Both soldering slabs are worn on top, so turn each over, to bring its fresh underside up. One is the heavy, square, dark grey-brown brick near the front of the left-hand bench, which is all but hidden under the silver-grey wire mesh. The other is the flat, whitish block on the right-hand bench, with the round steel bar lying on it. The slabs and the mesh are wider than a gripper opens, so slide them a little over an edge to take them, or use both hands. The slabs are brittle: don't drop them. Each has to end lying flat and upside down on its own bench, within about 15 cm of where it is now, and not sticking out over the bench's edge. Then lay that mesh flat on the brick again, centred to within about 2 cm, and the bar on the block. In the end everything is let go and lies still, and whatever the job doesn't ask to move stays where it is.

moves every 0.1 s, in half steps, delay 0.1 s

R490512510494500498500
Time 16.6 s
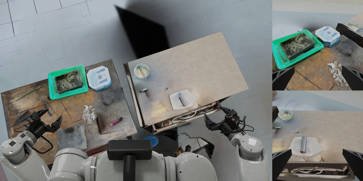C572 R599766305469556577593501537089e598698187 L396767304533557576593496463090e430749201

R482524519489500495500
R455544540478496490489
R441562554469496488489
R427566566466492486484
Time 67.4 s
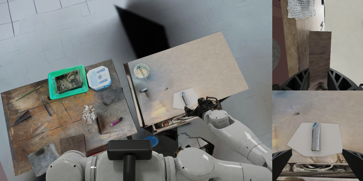C572 R581791320479581555593500536088e620685232 L415806250469520593495402519028e447716170

L504528498
L504528498501502498528
L504524501503502500526
L503510502503500500516
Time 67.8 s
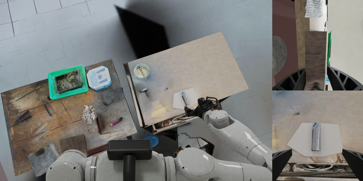C572 R581791320479581555593500536088e620685232 L415811250469520593494402519053e447720172

L504504501
L504500501
L504500501
L504500498
L504498498
hold
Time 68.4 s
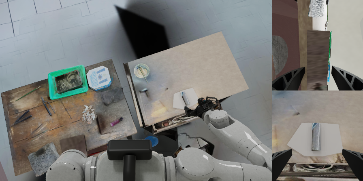C572 R581791320479581555593500536088e620685232 L416812250469519593494402518055e446722173

hold
L503500492
L506500485
L512502469
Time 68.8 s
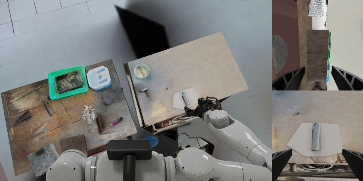C572 R581791320479581555593500536088e620685232 L416811249469519593494402518055e447721173

L516500455
L505504447
L492504448497498500500
L462504456497492500500
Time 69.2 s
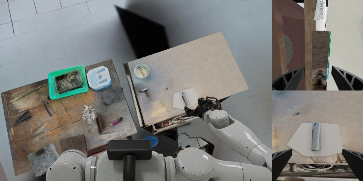C572 R581791320479581555593500536088e620685232 L418811241469519593493402518055e447721173

L437502461496490499500
L422502468494490501493
L417504469494488501493e496504502
L416504470497488500489e498508503
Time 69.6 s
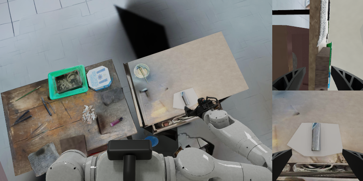C572 R581791320479581555593500536088e620685232 L403812233461522590491402520050e445721173

L415502472497486500492
L420502476497486500489
L424502479497490500493
L445502484497494500495
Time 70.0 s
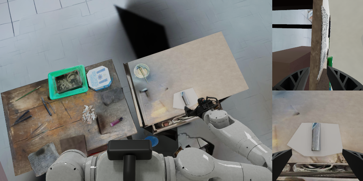C572 R581791320479581555593500536088e620685232 L388813227453524585488403521036e443722173

L461500490499496502500
L481500496
L490500500
hold
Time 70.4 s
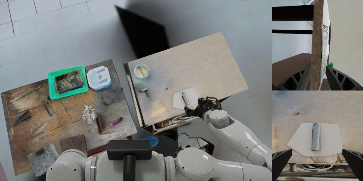C572 R581791320479581555593500536088e620685232 L383813226451524584488403521035e441723174

hold
hold
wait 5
L498500506
L495500511
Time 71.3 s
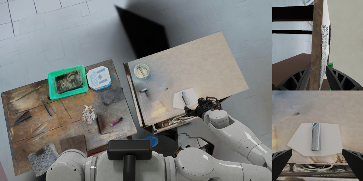C572 R581791320479581555593500536088e620685232 L383813226451524584488403521035e441723174

L488498524500498500500
L484500530
L483498535
L482500533
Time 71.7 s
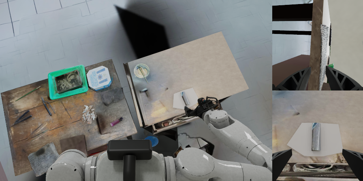C572 R581791320479581555593500536088e620685232 L380814230451525583487403521035e440723174

L487498522502498501465
L495498511502498501465
L500500503500500500479
L502500501500500500489
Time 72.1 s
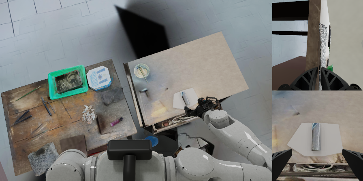C572 R581791320479581555593500536088e620685232 L378813234450524583488403520012e440724175

L502500501498500499489
L503502500498500499489
L502502497
L502502497
